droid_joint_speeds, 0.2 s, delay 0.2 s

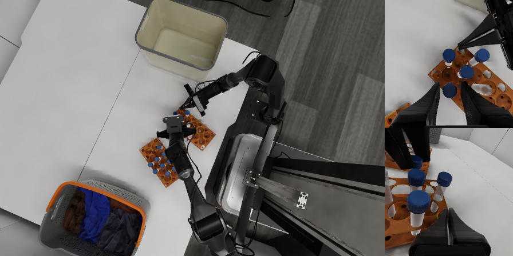R joints -3 115 -37 -58 -57 -4, 384 -178 71, 62 67 -40, 78 -55 28, 0. L joints -43 122 -94 -18 37 30, 370 -85 110, 26 -47 -85, -88 -47 0, 30. Camera 270 8 1033, 3 -12 -99, -92 -39 1

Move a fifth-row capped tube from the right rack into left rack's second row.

[0.00, -0.01, 0.01, 0.01, 0.01, 0.00, 1.00, 0.00, -0.01, 0.03, -0.01, -0.02, 0.02, 0.88]
